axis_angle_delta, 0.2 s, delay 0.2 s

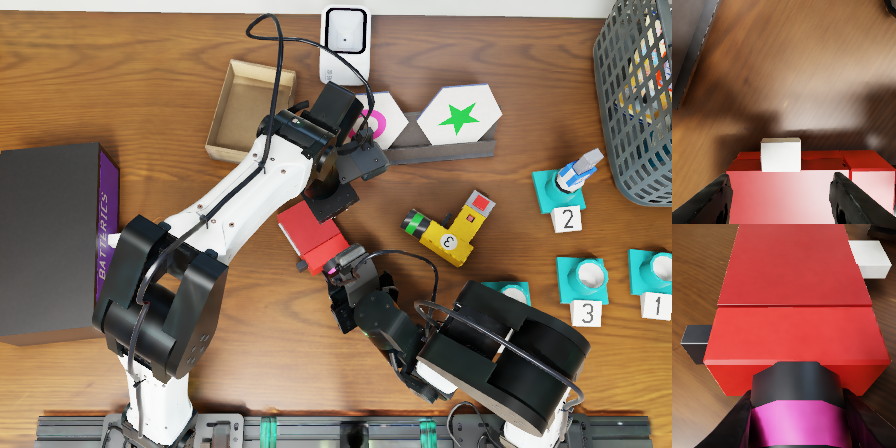R 253 16 19, 73 50 -47, 55 -83 -2, 37. L 352 27 88, 11 -20 -97, -86 -50 1, 46. Camera 26 34 900, 33 -2 -94, 0 -100 2

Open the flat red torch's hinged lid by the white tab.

right position: 0.2 -1.1 -0.5; rotation: -0.45 -0.13 -0.88 3.4; gripper: 0.0
left position: 0.0 0.0 0.0; gripper: 4.6
